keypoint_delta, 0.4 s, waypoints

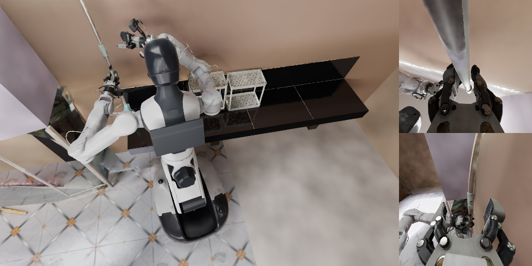R -450 713 1065, -99 -13 -3, -4 4 100, 91. L -575 963 1089, 13 -27 96, -99 -10 10, 21. Camera 1480, -1 84 54, 100 1 0

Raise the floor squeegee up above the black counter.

R494499498500501504500499495 L503505498521500498480495502
